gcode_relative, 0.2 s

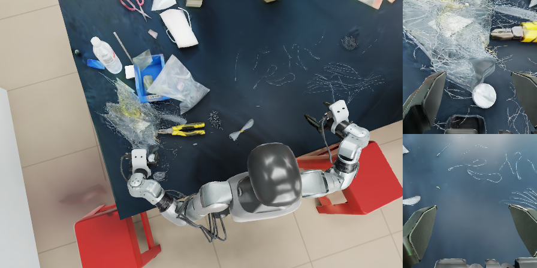R 243 -268 176, 72 35 -60, 41 -91 -3, 82. L 171 375 67, 72 -12 -69, -14 -99 3, 72. Camera 63 186 1041, 16 -3 -99, -12 -99 1

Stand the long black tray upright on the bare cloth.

T2 G91 G1 X-22.2 Y6.1 Z-6.8 A0.1 B0.5 C0.4 S71.8
